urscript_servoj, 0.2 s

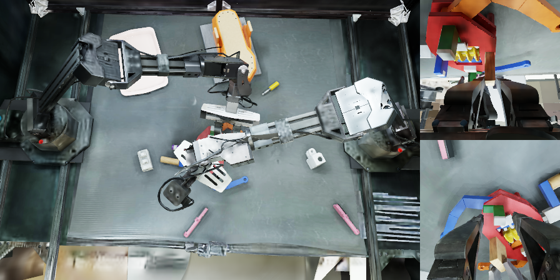R joints 13 36 -25 1 78 -36, -122 30 69, -2 0 -100, 64 76 -1, 35. L joints 12 40 -22 -43 90 -63, -61 -16 85, -71 12 -69, -17 -99 0, 14. Camera -284 22 937, 28 0 -96, 2 -100 1
servoj([0.2291, 0.6210, -0.4299, 0.0178, 1.3541, -0.6282]) # right
rq_move(125) # right
servoj([0.2026, 0.7002, -0.3878, -0.7445, 1.5635, -1.0944]) # left
rq_move(204) # left

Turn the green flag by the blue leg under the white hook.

servoj([0.2290, 0.6305, -0.4365, 0.0179, 1.3603, -0.6264]) # right
rq_move(123) # right
servoj([0.1918, 0.7098, -0.3915, -0.7357, 1.5692, -1.1032]) # left
rq_move(255) # left
